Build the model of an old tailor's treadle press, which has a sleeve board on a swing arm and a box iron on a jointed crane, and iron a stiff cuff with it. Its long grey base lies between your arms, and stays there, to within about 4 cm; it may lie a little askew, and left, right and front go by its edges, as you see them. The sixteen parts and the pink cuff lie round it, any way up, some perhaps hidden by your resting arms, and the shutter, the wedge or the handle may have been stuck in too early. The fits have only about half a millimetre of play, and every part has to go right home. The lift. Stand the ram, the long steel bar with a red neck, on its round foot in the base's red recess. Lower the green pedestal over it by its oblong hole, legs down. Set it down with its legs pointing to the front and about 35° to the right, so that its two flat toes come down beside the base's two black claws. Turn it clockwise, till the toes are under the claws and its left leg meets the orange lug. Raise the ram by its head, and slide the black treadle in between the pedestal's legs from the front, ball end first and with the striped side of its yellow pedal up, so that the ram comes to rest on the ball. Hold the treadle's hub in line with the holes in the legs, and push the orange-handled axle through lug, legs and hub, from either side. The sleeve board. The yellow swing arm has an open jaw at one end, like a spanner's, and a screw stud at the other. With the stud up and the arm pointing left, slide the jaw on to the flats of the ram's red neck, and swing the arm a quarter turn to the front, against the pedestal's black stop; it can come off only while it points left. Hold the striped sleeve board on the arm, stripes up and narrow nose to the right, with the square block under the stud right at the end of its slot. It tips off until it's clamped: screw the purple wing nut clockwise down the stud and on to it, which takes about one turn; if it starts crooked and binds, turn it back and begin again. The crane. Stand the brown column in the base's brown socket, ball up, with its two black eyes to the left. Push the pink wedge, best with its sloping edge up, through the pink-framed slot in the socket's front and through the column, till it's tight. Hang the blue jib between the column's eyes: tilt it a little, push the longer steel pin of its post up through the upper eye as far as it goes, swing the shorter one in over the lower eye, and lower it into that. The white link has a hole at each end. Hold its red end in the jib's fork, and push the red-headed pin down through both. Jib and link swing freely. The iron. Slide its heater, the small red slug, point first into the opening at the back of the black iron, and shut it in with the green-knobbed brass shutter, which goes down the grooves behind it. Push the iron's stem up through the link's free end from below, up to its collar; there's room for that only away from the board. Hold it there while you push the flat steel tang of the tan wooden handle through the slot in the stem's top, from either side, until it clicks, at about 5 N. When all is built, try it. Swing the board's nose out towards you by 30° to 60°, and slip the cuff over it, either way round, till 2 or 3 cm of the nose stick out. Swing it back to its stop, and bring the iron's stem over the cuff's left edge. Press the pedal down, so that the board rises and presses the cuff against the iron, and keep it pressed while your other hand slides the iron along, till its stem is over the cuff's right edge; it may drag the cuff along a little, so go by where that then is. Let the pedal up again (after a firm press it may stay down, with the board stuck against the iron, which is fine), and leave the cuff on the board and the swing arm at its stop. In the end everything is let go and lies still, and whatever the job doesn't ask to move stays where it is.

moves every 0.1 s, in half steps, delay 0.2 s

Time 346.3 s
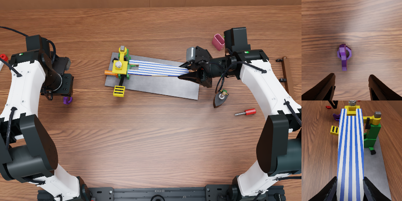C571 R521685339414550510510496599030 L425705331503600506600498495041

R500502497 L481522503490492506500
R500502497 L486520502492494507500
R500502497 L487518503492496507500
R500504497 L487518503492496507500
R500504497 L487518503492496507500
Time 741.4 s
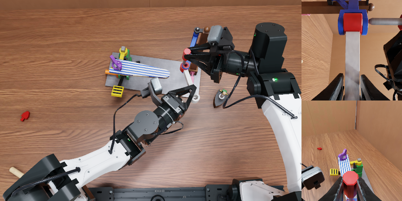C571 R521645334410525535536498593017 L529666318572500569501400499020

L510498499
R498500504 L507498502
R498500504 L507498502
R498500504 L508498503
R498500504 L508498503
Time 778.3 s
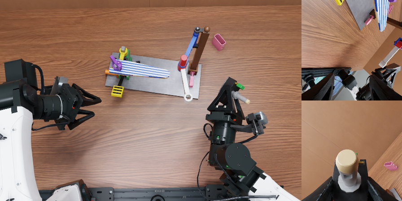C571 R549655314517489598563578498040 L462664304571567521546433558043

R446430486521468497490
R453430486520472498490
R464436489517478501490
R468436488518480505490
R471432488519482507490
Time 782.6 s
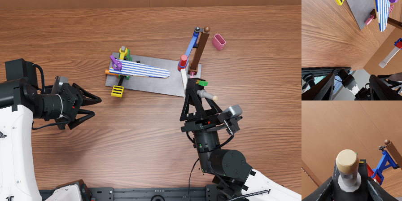C571 R524646310476476594575557533040 L462664304571567521546434559043

R441454478525476480490
R441456478525478480490
R443458478525480480490
R442460479527480479490
R445462479527480479490
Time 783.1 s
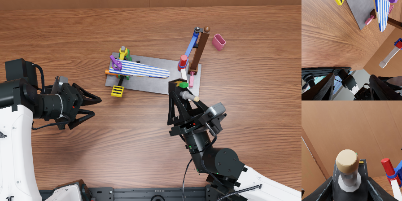C571 R513645308461473588579540546040 L462664305571567521546433559043

R445464479528482481490
R445466479528482481490
R446470481527482479490
R449474481527482479490
R450474483527484482490
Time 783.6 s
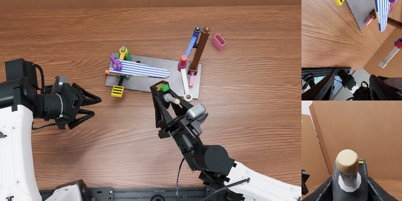C571 R503648307449474582580519556040 L462664305571567521546433559043

R451476484528484481490
R451480484528484481490
R453482486528486481490
R455484489528486481490
R457486490528486481490
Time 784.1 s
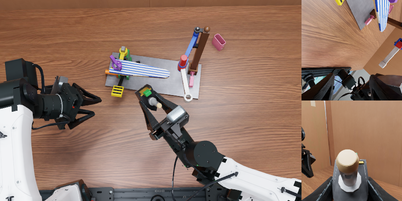C571 R494653306438476575577498563040 L462664305571567521546433559043

R458488492527486482490
R459490493527488482490
R462494496527488482490
R466496501530490482490
R466498503530490482490
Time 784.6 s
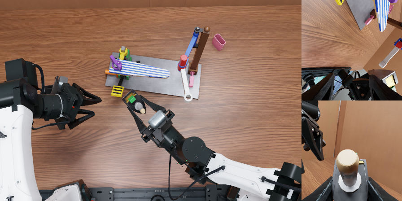C571 R486660306429482568570477567040 L462664305571567521546433559043

R467504505528490481490
R469506504527490482490
R471506504527488482490
R473508505527488482490
R477504507527490485490
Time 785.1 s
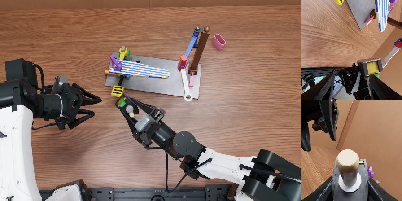C571 R480670307423488562561457567040 L462664305571567521546433559043

R477502507524490487490
R481496506521492490490
R484490506519492494490
R487478503517494501490
R488478505515494502490
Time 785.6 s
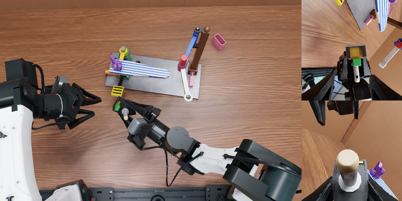C571 R478678308419495558550443565040 L462664305571567521546433559043

R491480505513494502490
R490482506511494501490
R490480506513494502490
R490480506513494502490
R490482506513494502490
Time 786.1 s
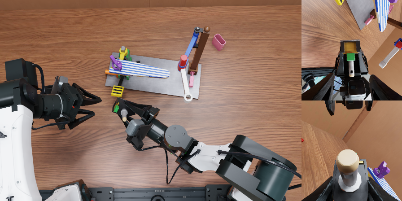C571 R477681309417497556546438564040 L462664305571567521546433559043

R491478505511496504490
R491472505511496506490
R493466504509496508490
R493464504508496509490
R494464505506496510490
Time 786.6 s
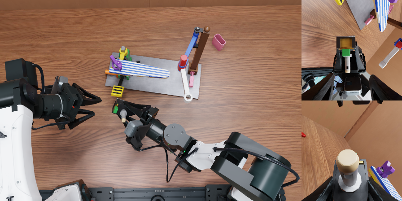C571 R476684309417499555543435563040 L462664305571567521546433559043

R494464505506498510490
R495464504506498510490
R495466504506498510490
R495466504506498510490
R495466504506498510490
R495466504505498509490
R495466504505498509490
R495470504505498509490
R497472503505498509490
